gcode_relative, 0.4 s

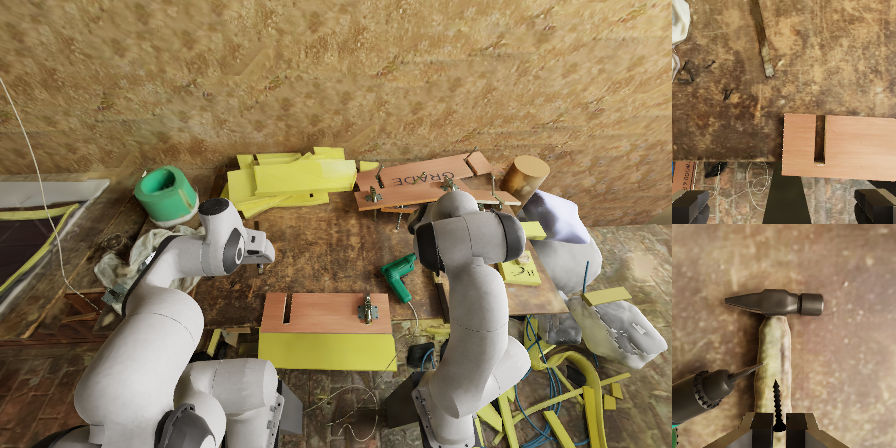R 524 -412 87, -4 -2 -100, -1 -100 2, 7. L 332 308 328, 2 1 -100, 0 -100 -1, 78. Camera -117 35 1091, 62 -2 -79, -4 -100 -1

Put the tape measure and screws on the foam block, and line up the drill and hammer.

T1 G91 G1 X-14.2 Y-55.8 Z0.4 A0.0 B-0.2 C-11.3 S4.1
